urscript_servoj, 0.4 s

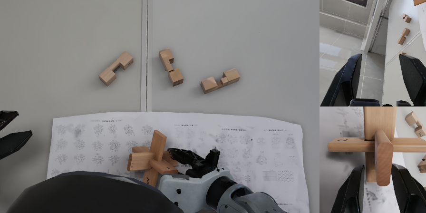R joints -43 -53 71 -19 3 16 2, 241 -16 32, 45 69 -57, 82 -6 57, 28. L joints -4 70 -5 28 48 -76 38, 230 201 139, 60 -80 -1, -23 -16 -96, 45. Camera 72 -23 737, 34 5 -94, 16 -99 0
servoj([-0.7561, -0.9203, 1.2350, -0.3305, 0.0468, 0.2823, 0.0325]) # right
rq_move(168) # right
servoj([-0.0749, 1.2131, -0.0954, 0.4883, 0.8410, -1.3299, 0.6716]) # left
rq_move(114) # left

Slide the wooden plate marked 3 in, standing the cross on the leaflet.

servoj([-0.7480, -0.8991, 1.2449, -0.2837, 0.0333, 0.2547, 0.0251]) # right
rq_move(255) # right
rq_move(112) # left
